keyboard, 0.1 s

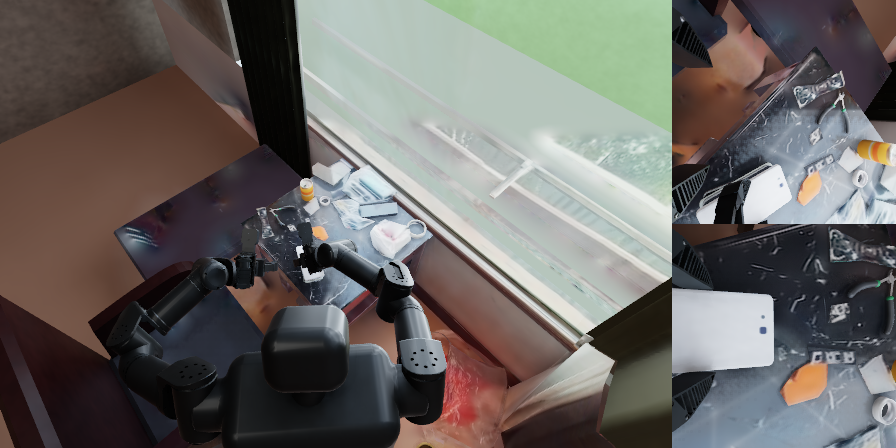R -106 1371 747, -13 89 44, 96 1 28, 76. L -266 1263 679, 6 82 57, 99 0 -11, 87. Camera 1420, 0 83 55, 100 0 0

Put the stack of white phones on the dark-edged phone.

R> f1 x17
